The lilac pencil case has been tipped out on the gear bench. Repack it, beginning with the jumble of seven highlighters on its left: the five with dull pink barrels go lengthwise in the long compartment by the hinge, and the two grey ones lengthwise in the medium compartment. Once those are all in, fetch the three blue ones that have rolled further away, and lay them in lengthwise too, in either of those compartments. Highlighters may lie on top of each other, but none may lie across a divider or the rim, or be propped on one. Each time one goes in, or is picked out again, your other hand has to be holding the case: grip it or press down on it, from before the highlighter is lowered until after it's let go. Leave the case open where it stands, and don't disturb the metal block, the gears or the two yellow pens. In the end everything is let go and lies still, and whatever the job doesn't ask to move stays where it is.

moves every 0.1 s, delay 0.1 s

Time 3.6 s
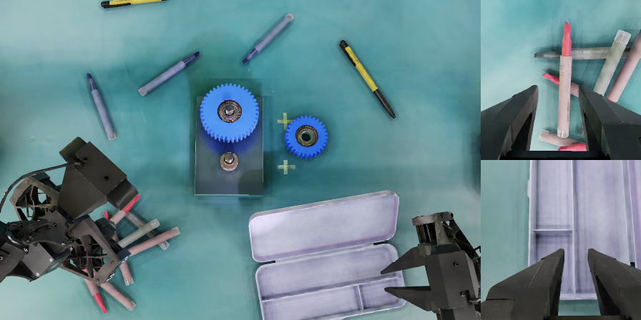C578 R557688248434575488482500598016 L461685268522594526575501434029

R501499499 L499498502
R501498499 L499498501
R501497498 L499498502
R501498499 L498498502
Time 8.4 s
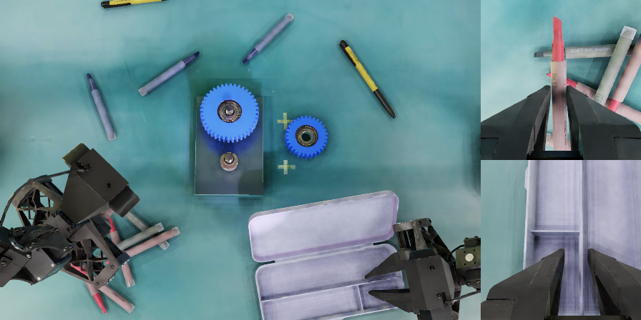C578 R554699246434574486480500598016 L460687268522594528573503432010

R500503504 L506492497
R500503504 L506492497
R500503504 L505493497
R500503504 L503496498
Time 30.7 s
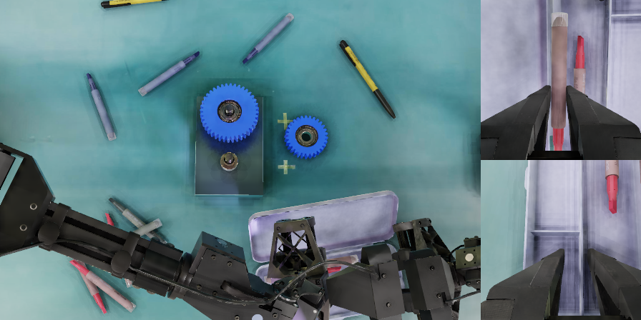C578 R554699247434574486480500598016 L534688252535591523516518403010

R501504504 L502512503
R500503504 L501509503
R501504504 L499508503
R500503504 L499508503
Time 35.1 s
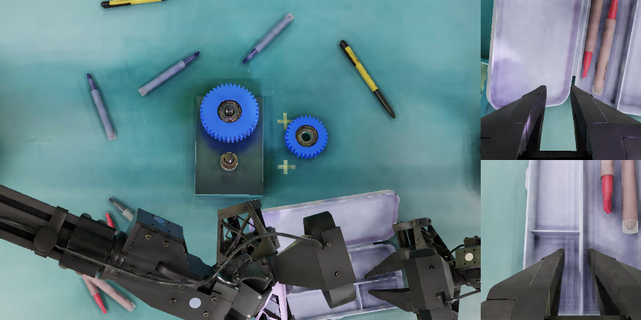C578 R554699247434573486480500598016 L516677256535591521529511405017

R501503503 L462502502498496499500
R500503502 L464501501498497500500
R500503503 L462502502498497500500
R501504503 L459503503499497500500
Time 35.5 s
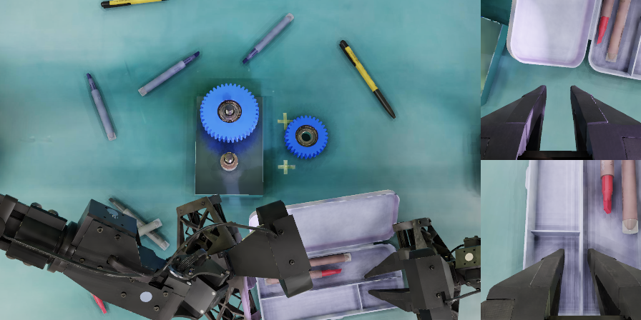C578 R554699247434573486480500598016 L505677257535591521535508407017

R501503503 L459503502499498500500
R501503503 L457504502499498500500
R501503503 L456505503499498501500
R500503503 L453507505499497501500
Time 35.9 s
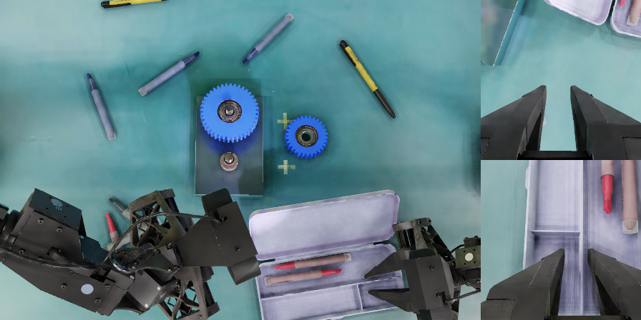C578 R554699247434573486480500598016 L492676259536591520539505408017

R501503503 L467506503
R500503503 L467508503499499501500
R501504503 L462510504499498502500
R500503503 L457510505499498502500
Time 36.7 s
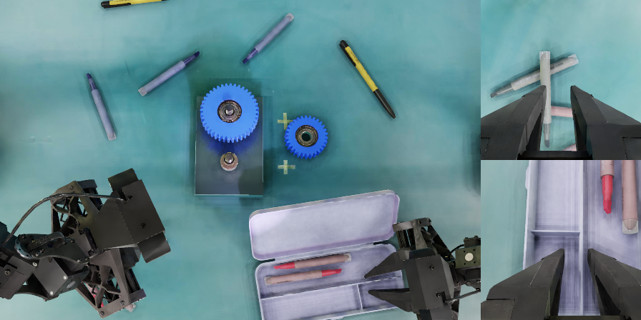C578 R554699247434573486480500598016 L473677261537591518546500411017

R501503503 L482524503501500502500
R500503503 L485520502
R500503503 L489519501502500503500
R501504503 L491519501502500503500
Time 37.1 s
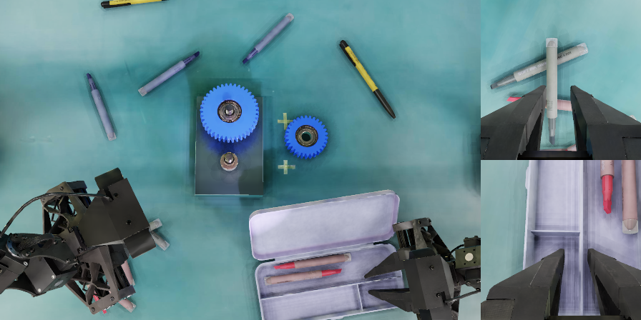C578 R554699247434573486480500598016 L470681261537591518547498412017

R500503503 L491520501502501503500
R501503503 L491522503503501504500
R500503503 L491522502503501504500
R501504503 L491521501503501504500
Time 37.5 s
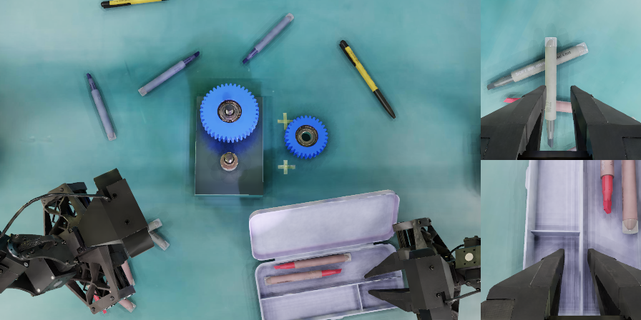C578 R554699247434573486480500598016 L470683261538591518547497412017

R500503503 L491518502502501504500
R501503503 L491516502502501504500
R501503503 L491514502503501504500
R501504503 L491514502503501504500
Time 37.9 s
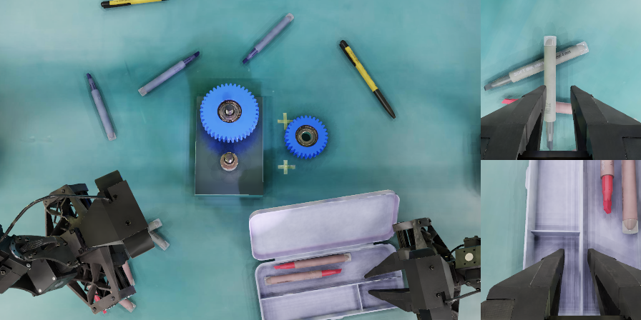C578 R554699247434573486480500598016 L470684261538591517547497412017

R501503503 L491514503503501504500
R501503503 L491514502503501504500
R501504503 L493511501502501503500
R501503503 L496506501
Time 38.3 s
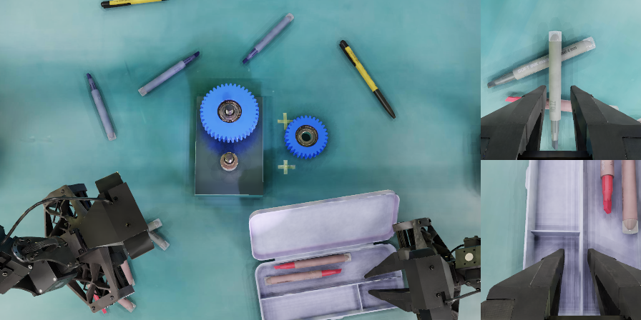C578 R554699247434573486480500598016 L468687261536591519547500411017

R501503503 L498503501
R501503503
R501504503
R501503503
R501503503 L499508500500500501505
R501504503 L498514500500500501505
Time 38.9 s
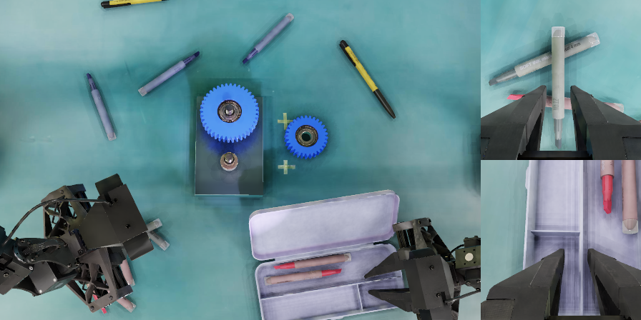C578 R554699247434573486480500598016 L468689262535592520546501411018

R501503503 L499512499
R501503503 L500511500
R501503503 L501509500
R501503503 L500509500
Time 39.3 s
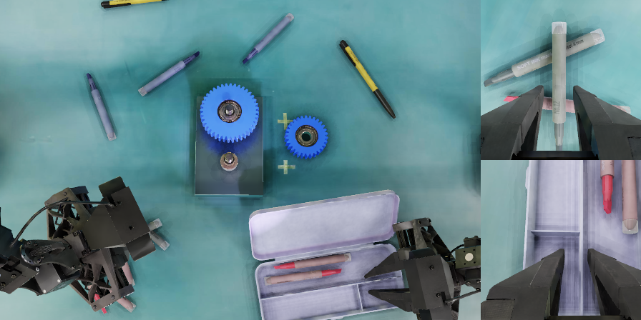C578 R554699247434573486480500598016 L467693262535592520546501411021

R501503503 L500509500
R501503503 L500508500
R500503503 L500507500
R501503503 L500506500
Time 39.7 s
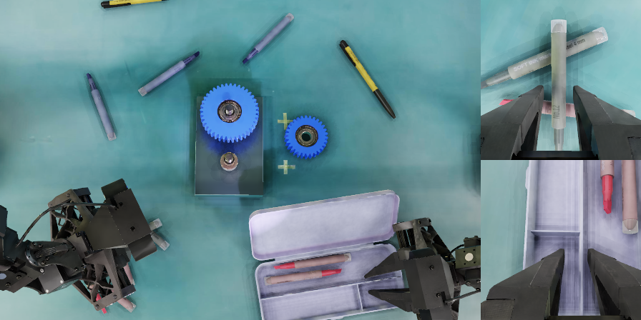C578 R554699247434573486480500598016 L467696262535592520546501411021

R500503503 L501506500
R501503503 L500504500
R501503504
R501504503
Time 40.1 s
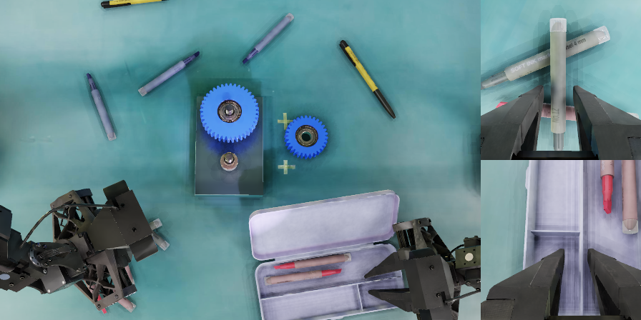C578 R554699247434573486480500598016 L467697261535592520546501411021

R500503503
R501503503
R501503503
R501503503
R501503503
R501503503 L500500500500500499479
R501504503 L500500500500500500479
R501504503 L500500500500500500491
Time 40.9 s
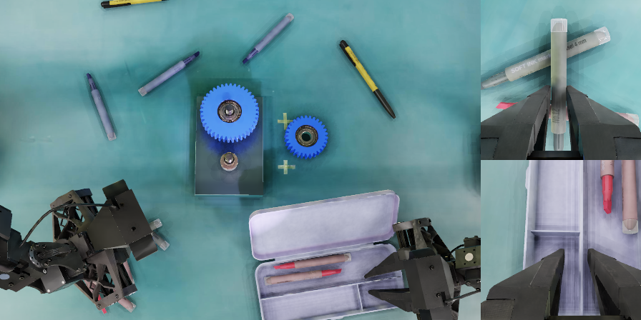C578 R554699247434573486480500598016 L467697262535592520547501412010

R500503503 L500500499500500500491
R501503503 L500500500500500500491
R501504503 L500488500
R501503503 L500475500
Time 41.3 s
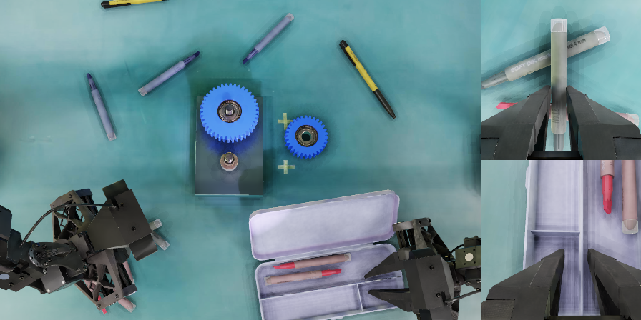C578 R554699247434573486480500598016 L467697262534592520546502411010

R501504503 L502464499
R501503503 L504459497
R501503503 L505471496
R501503504 L504483495
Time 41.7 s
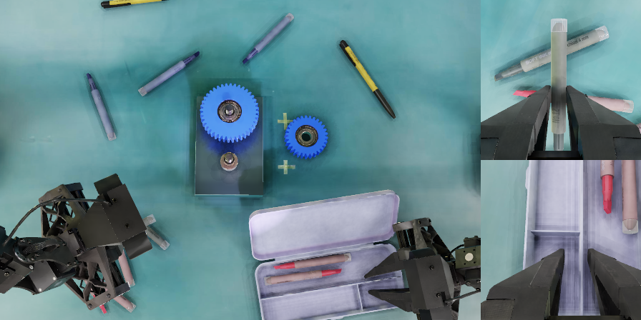C578 R554699247434573486480500598016 L466687262533592521547503412010

R501503503 L505491497
R501504503 L505493496
R501503503 L505493497
R501503503 L506492496
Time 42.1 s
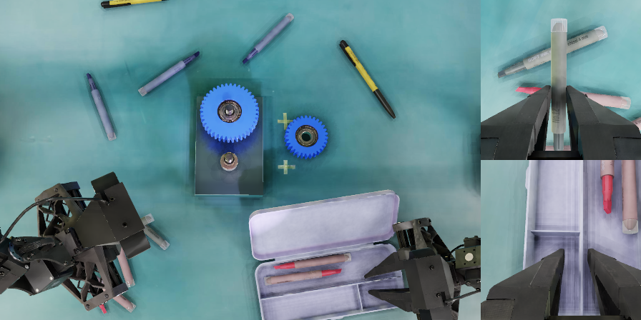C578 R554699247434573486480500598016 L466687262533592520547503412010

R501504503 L504494497
R501503503 L503496498
R501503503
R501503503
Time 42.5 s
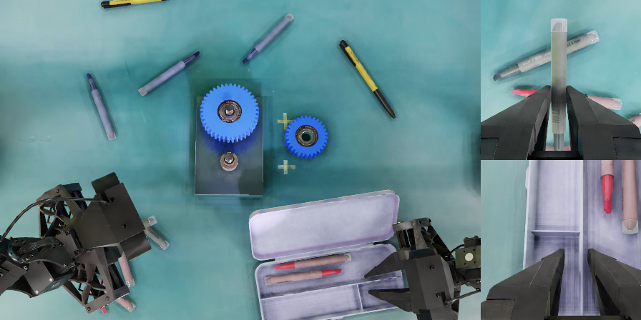C578 R554699247434573486480500598016 L467685261535592520547501412010

R501503503
R501503503
R501504503 L512490496500502500491
R501503503 L523481493500503500491
R501503503 L533485490500503500491
R501503503 L537493491500502501491
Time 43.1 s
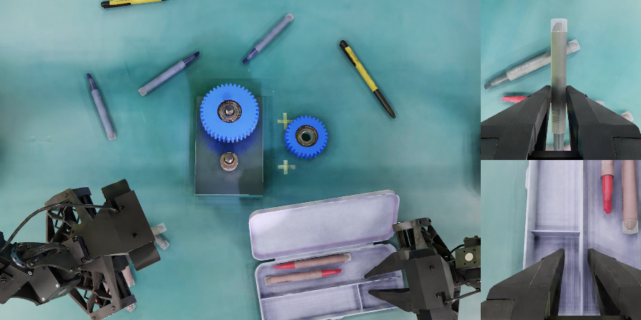C578 R554699247434573486480500598016 L474680258537591518542501409010

R501503503 L539498491500502501491
R501504503 L540500490500502501491
R501503503 L540501490500502501491
R501503503 L540501490500502500491
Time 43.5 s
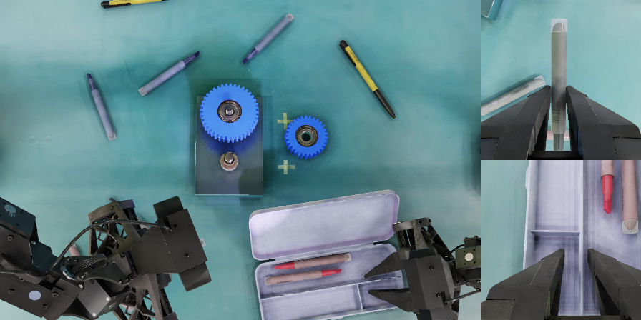C578 R554699247434573486480500598016 L487678253537592516538501407010

R501503503 L540501491500503500491
R501503503 L541501491500503500491
R501503503 L537501493500502501491
R501503503 L537501492500503501491
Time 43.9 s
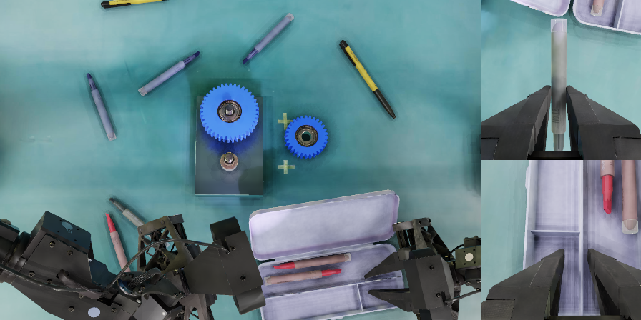C578 R554699247434573486480500598016 L500678249537592514533501406010

R501503503 L539499492499503500491
R501503503 L533499494499502500491
R501504503 L535498494499503499491
R501504503 L538498492500504500491
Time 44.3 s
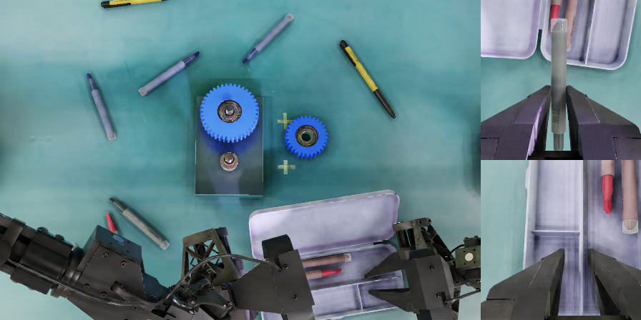C578 R554699247434573486480500598016 L512679245537592512527501404010

R501503503 L530499495
R501503503 L530498495499502499491
R500503503 L534497494499504499491
R501503503 L537497493499505499491
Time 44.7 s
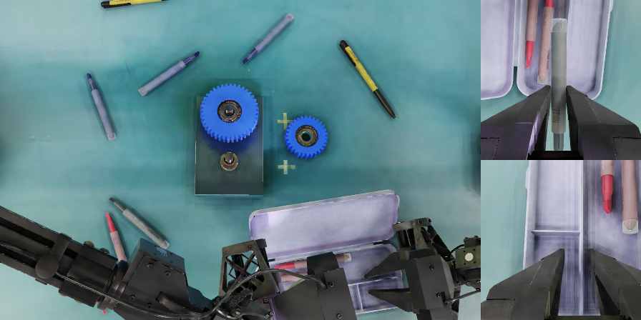C578 R554699247434573486480500598016 L523679241537592510521501402010

R501503503 L537498494499505499491
R501503503 L533508494499504499491
R501503503 L529516495
R501503503 L521516497499501499491
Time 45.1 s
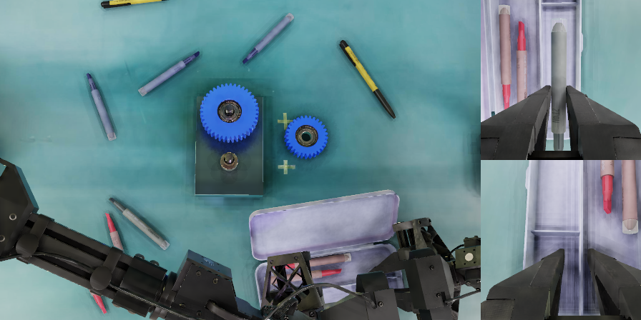C578 R554699247434573486480500598016 L534683237538592507515501401010

R501503503 L512514499
R501504503 L507513502
R501503503 L505512502
R501504503 L503512504
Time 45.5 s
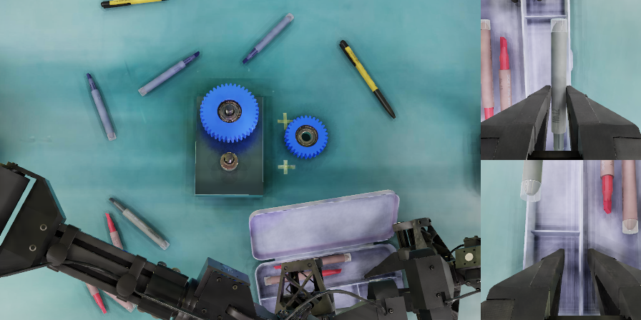C578 R554699247434573486480500598016 L536688236538592506513501401010

R501503503 L501512504
R501503503 L501507504
R501503503 L501506504
R501503503 L501507505
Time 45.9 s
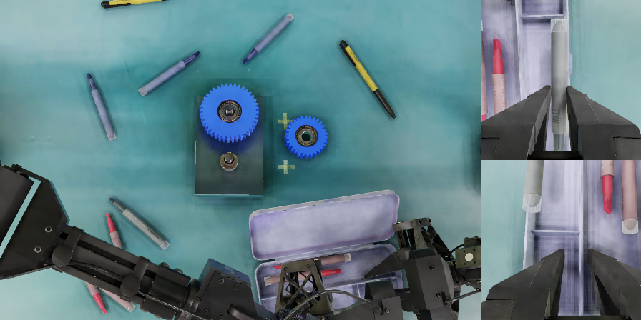C578 R554699247434573486480500598016 L536691236539592506513501401010

R501503503 L500509504
R501504503 L500509504
R501503504 L501507504
R501503503 L501504504
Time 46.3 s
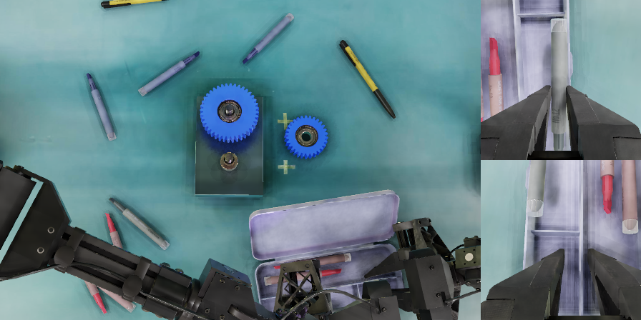C578 R554699247434573486480500598016 L536694236538592506513501401010

R501503503 L501501504
R501503503 L501500503
R501504503 L500501503
R501503503 L501500503
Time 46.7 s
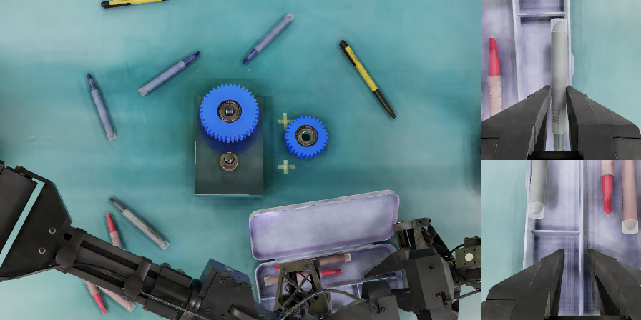C578 R554699247434573486480500598016 L536695236539592506513501401010

R501503503 L500500503
R501503503
R501503503 L501498502
R501504503
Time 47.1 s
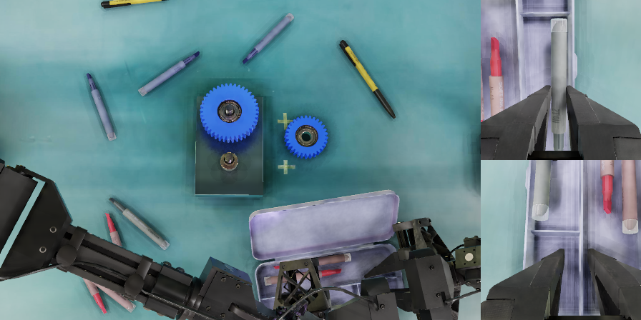C578 R554699247434573486480500598016 L536695237538592506514501401010

R501504503 L500497500
R501503503 L501497501
R501503503 L500498500
R501503503 L501497500
R501503503 L501497500
R501503503 L501496500
R501504503 L501497500
R501503503 L500497499
R501503503 L501497500
R501503503 L501497500
R501503504 L501497500
R501503503 L501498500
R501503504 L501498500
R501504503 L500498499
R501503503 L501497500
R501503503 L501497500
R501504503 L501498500
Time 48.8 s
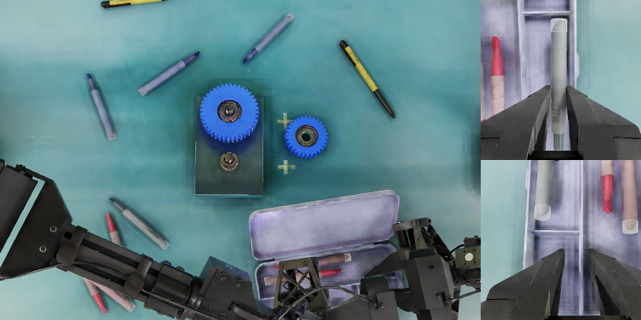C578 R554699247434573486480500598016 L536695237538592506514501401010

R501503503
R501503503
R501503503
R501503503 L501499500500500500514
R500503503 L500500500500500500507
R501503503
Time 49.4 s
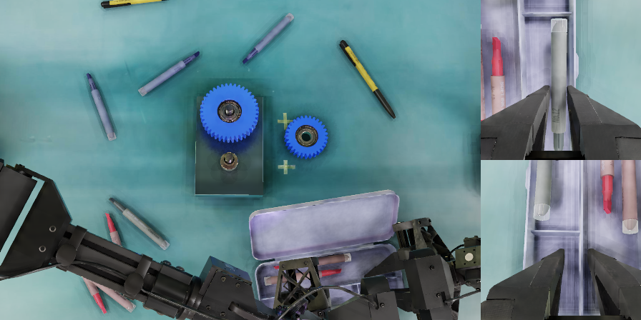C578 R554699247433573486480500598016 L536695237538592506515501401018

R500503503
R501503503 L499501498
R501504503 L499501498
R500503503
R501503503 L498486499500499501500
R501503503 L499470500500496501500
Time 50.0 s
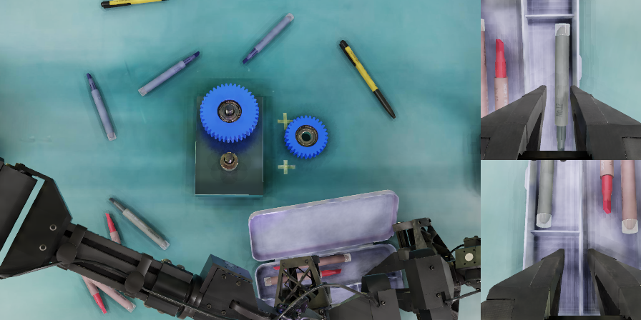C578 R554699247434573486480500598016 L536694237538592506515501401016

R501503503 L492461502499489500500
R501503503 L484462504498483500500
R501504503 L479475505498480501500
R501503503 L475491505498480503500
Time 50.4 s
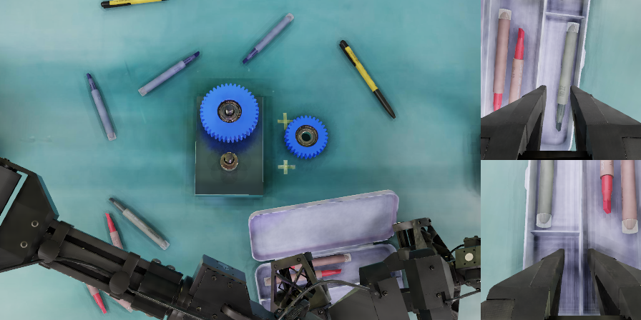C578 R554699247434573486480500598016 L533681239537592511534497406016

R501503503 L474501508499480503500
R501503503 L473505508499480503500
R501503503 L472505509500480503500
R501503503 L471504509500480503500
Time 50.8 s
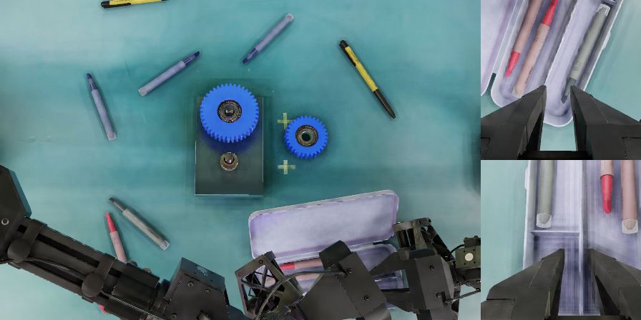C578 R554699247434573486480500598016 L525680241532593517557495418016

R501503503 L469506510499480504500
R501504503 L467507510499480504500
R500503503 L465507513500479504500
R501503503 L464508512500479504500
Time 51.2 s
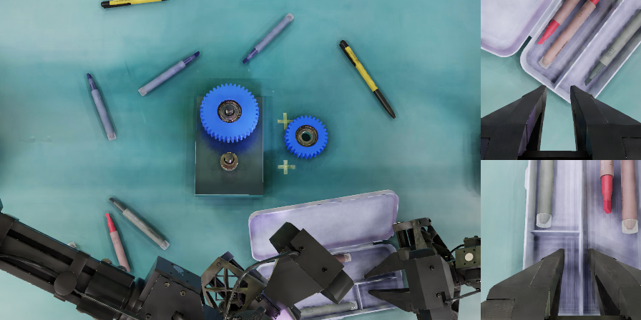C578 R554699247434573486480500598016 L515680244525595521577494437016

R501504503 L462509512500480504500
R501503503 L461508512500480504500
R501503503 L459509513499480504500
R501503503 L458510514499479505500
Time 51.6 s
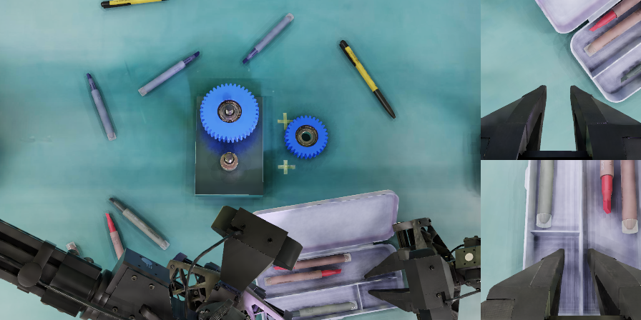C578 R554699247434573486480500598016 L504680247518595524591493460016

R501503503 L457510513499479505500
R500503503 L456511514500479505500
R501503503 L455512514500480506500
R501503503 L454511514499480506500
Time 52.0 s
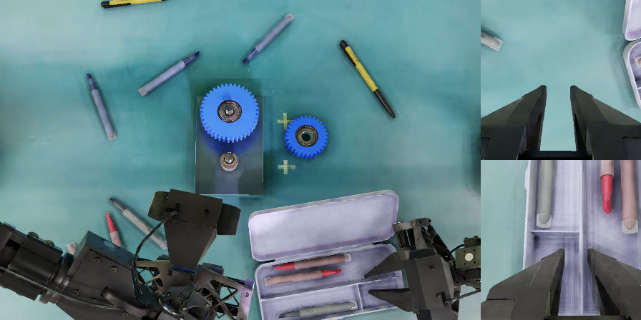C578 R554699247434573486480500598016 L491680251510597524599494486016

R501503503 L453512514499480506500
R501503503 L453512515500479505500
R501503503 L455514514500480505500
R501503503 L459515513500482506500
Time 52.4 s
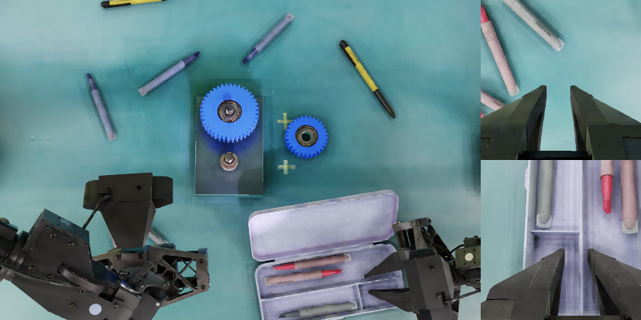C578 R554699247434573486480500598016 L477680255502597522599495513016

R500503503 L467515510500487506500
R501503503 L473519509501489506500
R501503503 L478522508501491506500
R501503503 L481523508501492506500
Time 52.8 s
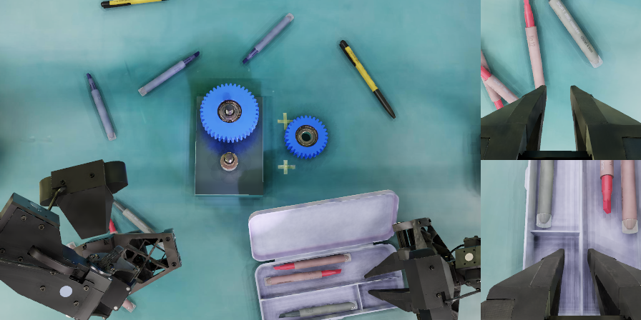C578 R554699247434573486480500598016 L469682257498598520596497527016

R500503503 L483521508502493505500
R501503503 L486518508502495505500
R501503503 L489518507502497505500
R501503503 L491518507502497505500
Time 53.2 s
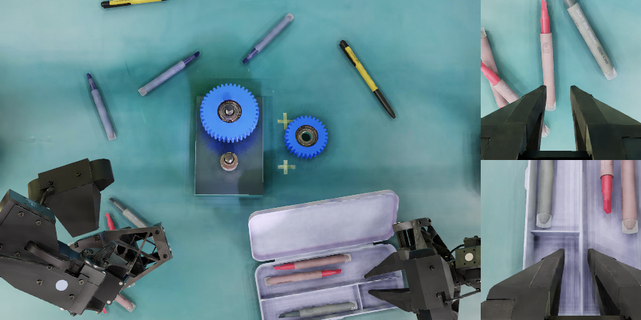C578 R554699247434573486480500598016 L467685257497598519595497532016

R501503503 L491520507503497505500
R501503503 L490522507503497506500
R501504503 L489523507503498506500
R501503503 L489521507503498507500
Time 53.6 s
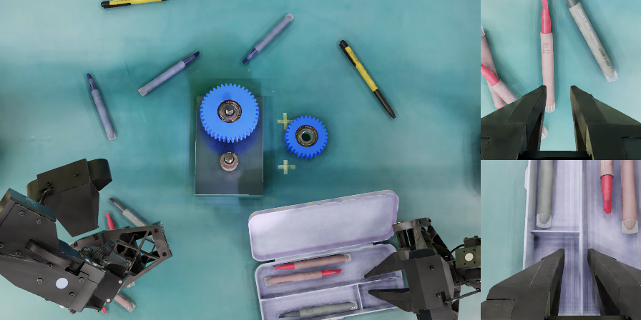C578 R554699247434573486480500598016 L467686257497598518594497534016

R501503503 L490519507503498506500
R501503503 L490518508503499507500
R501503503 L490517508503499506500
R501504503 L490517507503499506500
